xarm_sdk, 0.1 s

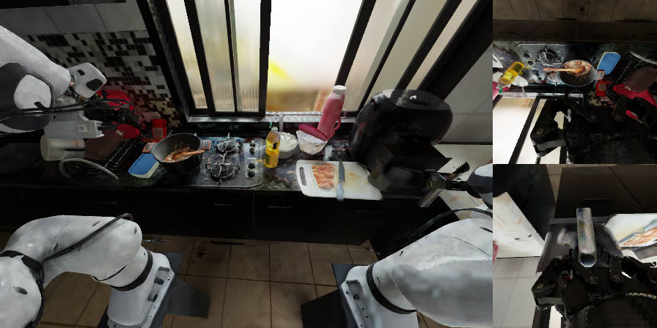R 343 -726 162, 65 0 -76, 1 100 1, 68. L 353 445 414, 51 -1 -86, -3 100 -3, 87. Camera -107 -5 717, 70 7 -71, 6 -100 -4
right.set_servo_cartesian([342.6, -725.6, 161.5, 179.5, 40.7, 179.1])
right.set_gripper_position(657)
left.set_servo_cartesian([352.8, 445.2, 413.6, -177.9, 30.5, -177.3])
left.set_gripper_position(846)

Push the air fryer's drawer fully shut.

right.set_servo_cartesian([341.9, -725.4, 152.5, 179.6, 40.3, 179.6])
